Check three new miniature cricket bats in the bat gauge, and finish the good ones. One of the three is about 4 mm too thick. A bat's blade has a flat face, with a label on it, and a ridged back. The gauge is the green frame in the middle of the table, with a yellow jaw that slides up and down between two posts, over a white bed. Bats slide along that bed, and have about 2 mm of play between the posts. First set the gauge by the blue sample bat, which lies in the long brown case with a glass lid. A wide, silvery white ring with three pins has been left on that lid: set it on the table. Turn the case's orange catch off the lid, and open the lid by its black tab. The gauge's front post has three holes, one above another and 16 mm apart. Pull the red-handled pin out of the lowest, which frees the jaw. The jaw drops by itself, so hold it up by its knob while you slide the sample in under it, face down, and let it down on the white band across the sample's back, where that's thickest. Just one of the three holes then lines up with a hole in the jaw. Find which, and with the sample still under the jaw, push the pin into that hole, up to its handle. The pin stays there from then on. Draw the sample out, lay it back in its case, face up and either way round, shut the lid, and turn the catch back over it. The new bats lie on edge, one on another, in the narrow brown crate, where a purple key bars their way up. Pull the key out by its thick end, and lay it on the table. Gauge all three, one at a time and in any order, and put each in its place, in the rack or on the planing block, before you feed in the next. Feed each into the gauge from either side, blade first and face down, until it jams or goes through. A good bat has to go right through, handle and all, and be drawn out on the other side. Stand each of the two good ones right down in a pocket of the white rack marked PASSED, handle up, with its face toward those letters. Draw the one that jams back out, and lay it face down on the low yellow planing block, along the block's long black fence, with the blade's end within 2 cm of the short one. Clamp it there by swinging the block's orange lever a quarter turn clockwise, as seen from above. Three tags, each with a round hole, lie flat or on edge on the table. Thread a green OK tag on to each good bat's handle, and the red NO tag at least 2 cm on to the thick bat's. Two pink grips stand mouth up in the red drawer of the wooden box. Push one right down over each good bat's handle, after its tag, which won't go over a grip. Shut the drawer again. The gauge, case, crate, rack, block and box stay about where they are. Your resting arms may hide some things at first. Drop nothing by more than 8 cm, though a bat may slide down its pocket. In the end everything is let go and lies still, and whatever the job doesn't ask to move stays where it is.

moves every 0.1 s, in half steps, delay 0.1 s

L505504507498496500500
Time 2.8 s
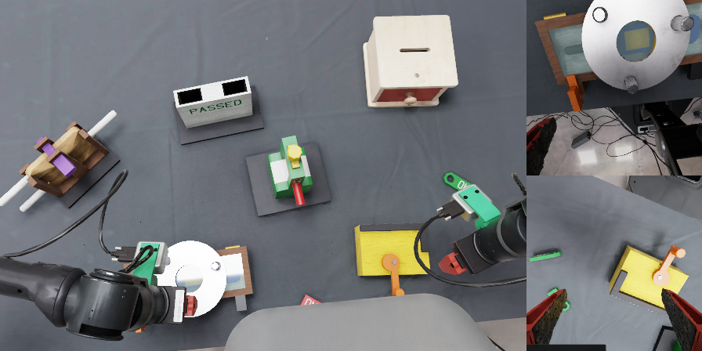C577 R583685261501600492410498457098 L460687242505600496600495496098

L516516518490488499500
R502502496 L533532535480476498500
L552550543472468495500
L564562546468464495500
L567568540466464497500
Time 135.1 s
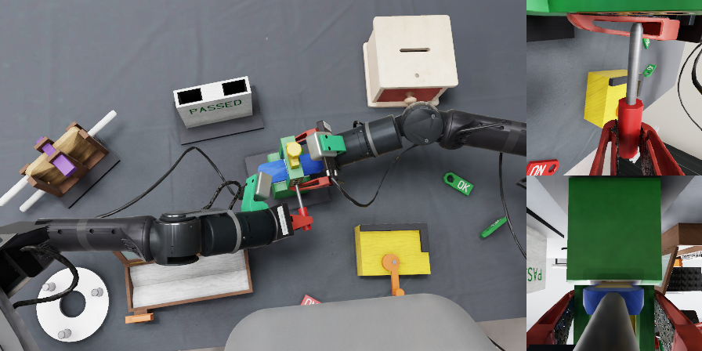C577 R511702301411542481521500402072 L519692275580557517556418513014

hold
L500498502502502500490
hold
hold
L500498502
L500500504
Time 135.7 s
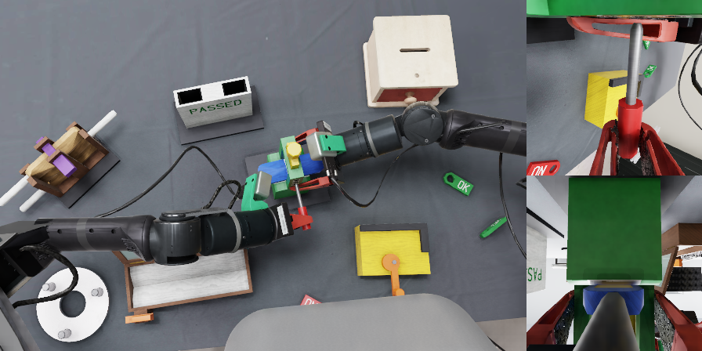C577 R511702301411542481521500402072 L519692275580558517556418512014

L500500504
L499500506
L499498506
L499500506
L499500506
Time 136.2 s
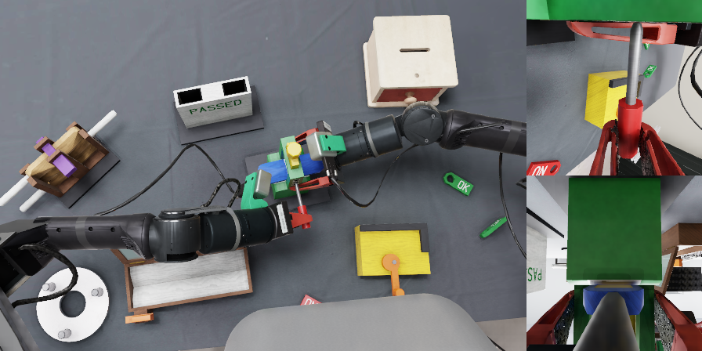C577 R511702301411542481521500402072 L519692276580558516556418512014

L499500506
L499500508
L499500508
L499500508
L501498506
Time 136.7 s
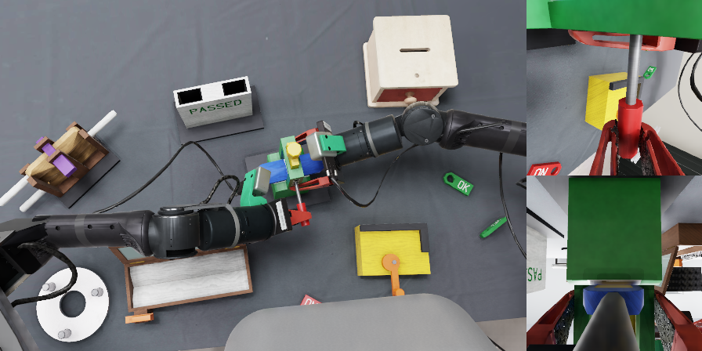C577 R511702301411542481521500402072 L519692277580558516556418512014

L502498504
L502498504
L502498504
L502498504
hold
hold
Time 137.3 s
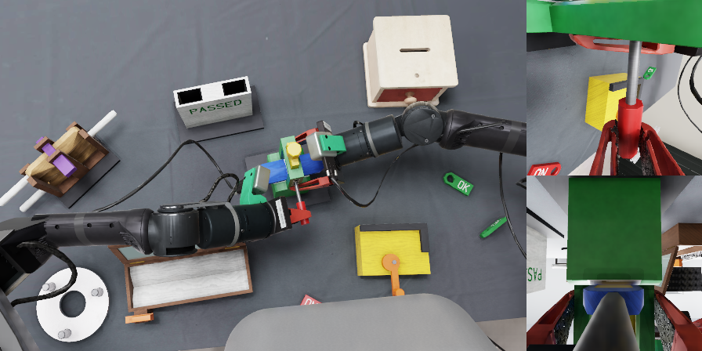C577 R511702301411542481521500402072 L519692277580558516556418512014

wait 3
L498500504
L497500508
L497500508
L499500506
L499500506
L497500506
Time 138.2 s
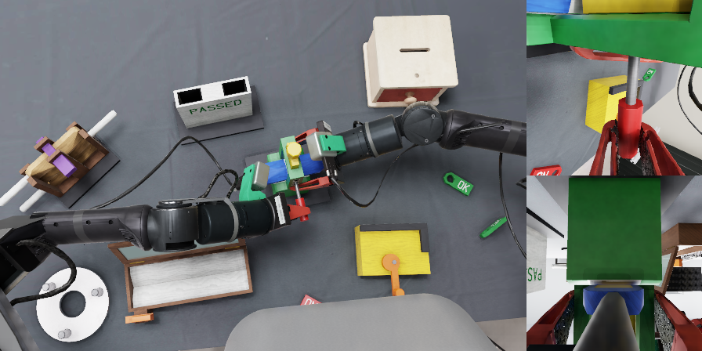C577 R511702301411542481521500402072 L518692279580558516556418512014

L497500506
L497500506
L499500506
L499500506
L500500504
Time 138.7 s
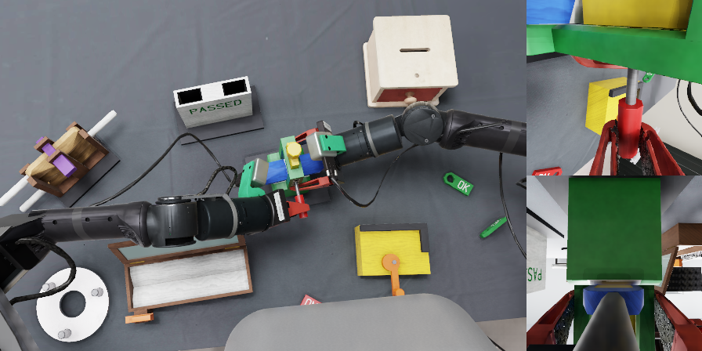C577 R511702301411542481521500402072 L518692280580558516556418512014

L498500504
L498500504
L497500506
L497500506
L497500506
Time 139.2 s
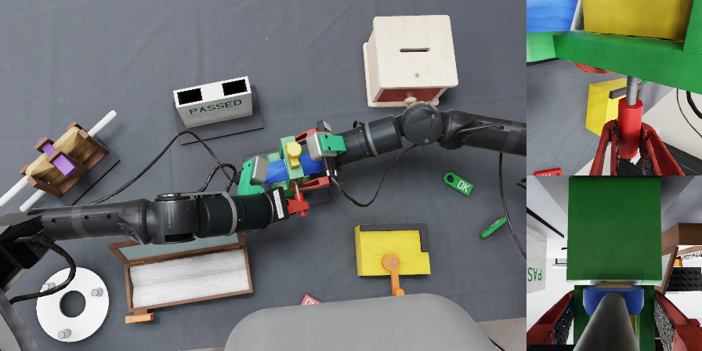C577 R511702301411542481521500402072 L518692281580558516556418512014

L497500506
L497500506
L498500504
L500502504
L500502502
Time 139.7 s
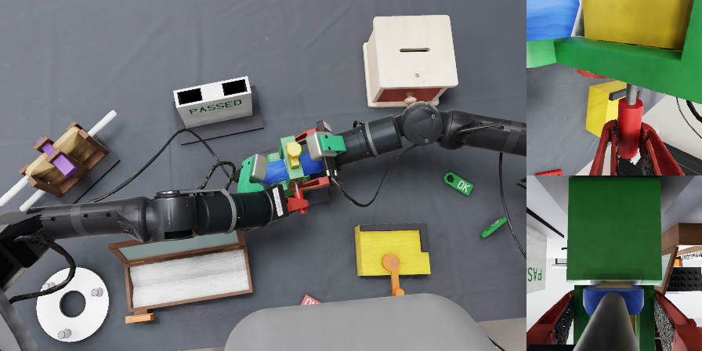C577 R511702301411542481521500402072 L518692282580558516556418512014

hold
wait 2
L498500504
L497500506
L497500508
L497500508
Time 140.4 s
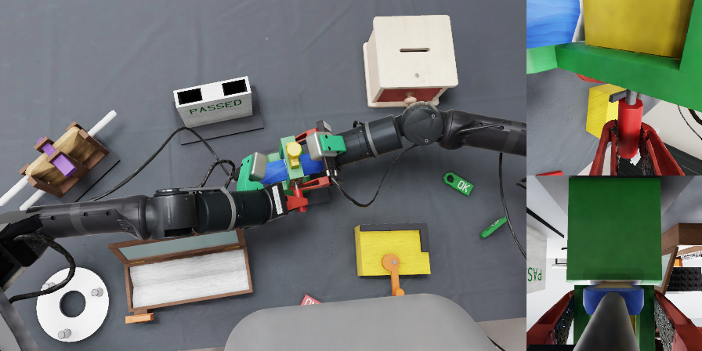C577 R511702301411542481521500402072 L517692283580558516556418512014

L499500508
L499500508
L499500506
L497500506
L497500506
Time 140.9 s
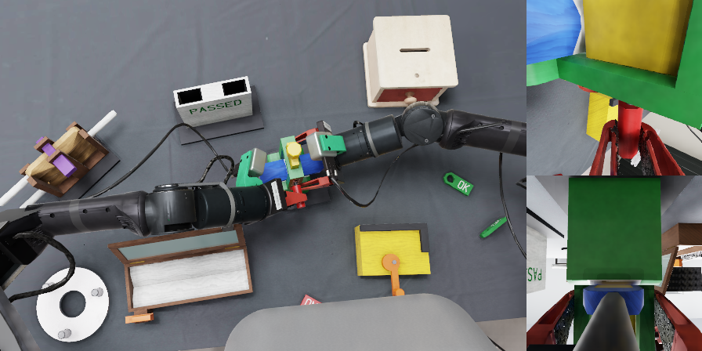C577 R511702301411542481521500402072 L517692285580558516556418512014

L499500506
L499500506
L499500506
L499500506
L497500506498500500490
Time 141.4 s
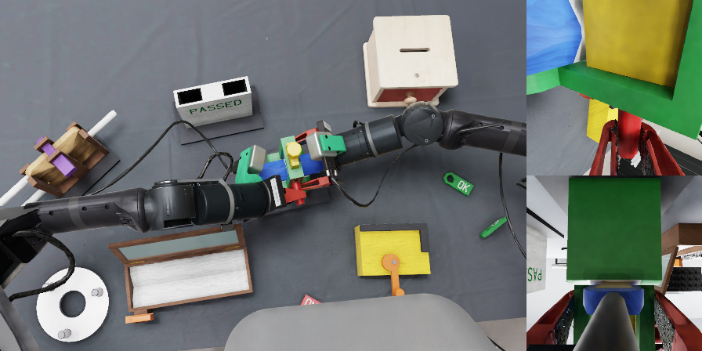C577 R511702301411542481521500402072 L517692286580558516556418512014

L500500504
L499500506
L497502506
L497502506
L497502506
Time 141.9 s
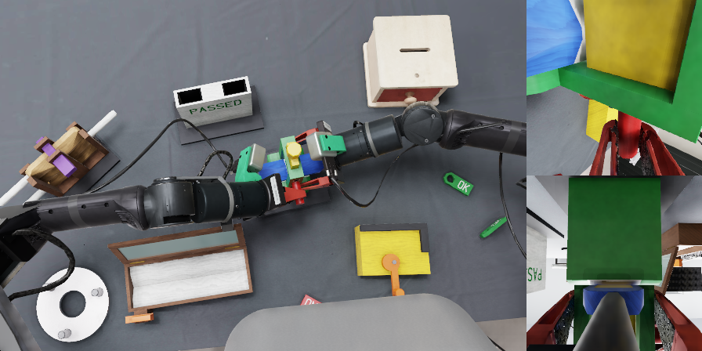C577 R511702301411542481521500402072 L517692286580558515556418512014

L499502506
L497502506
L497502506
L498502504
L498500504
L500500504
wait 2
L498502504
L498500504
L498500504500500500521
L500500504500500500521
L500500498500500500516
L508498481
L506498482
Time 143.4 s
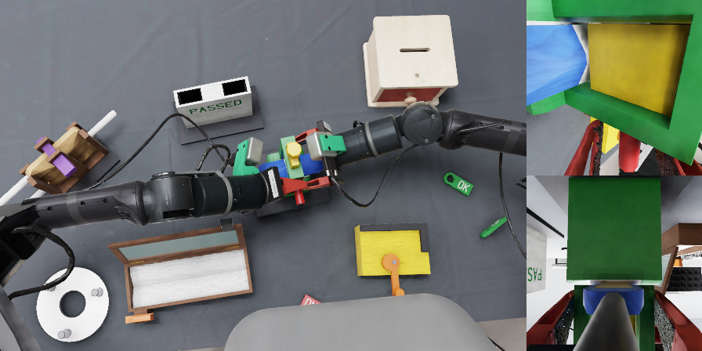C577 R511702301411542481521500402072 L516692289580558518557418511033

L503500488
L501500492
R500500500500502500523 L491494493
R500500500500502500523 L481488492
R500500502504500500519 L474484496
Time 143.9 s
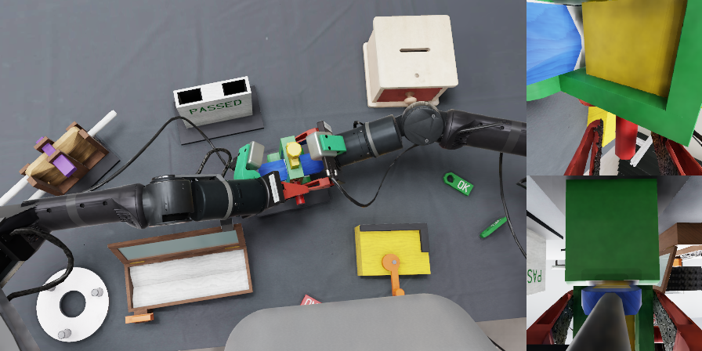C577 R512703300412543479521497402083 L516692287580558516556418512033

R487490515508504505500 L474482498
R487486515506504505500 L478482498
R491490509 L480484498
R492494503 L486488501
R500492504 L492492503
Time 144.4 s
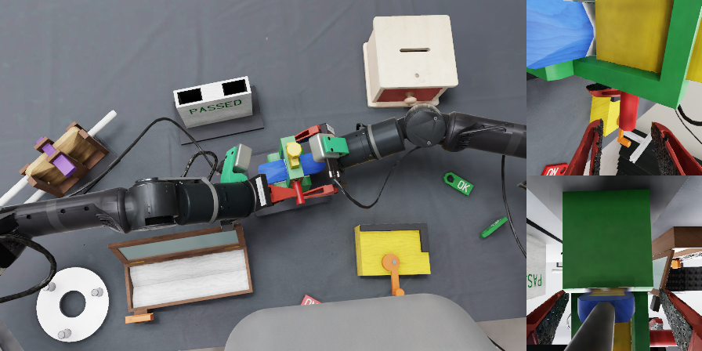C577 R513704300412543481520497402093 L511689285580558516556418513033

R508490505 L498496504
R513490507
R515490507
R517492508
R516494505
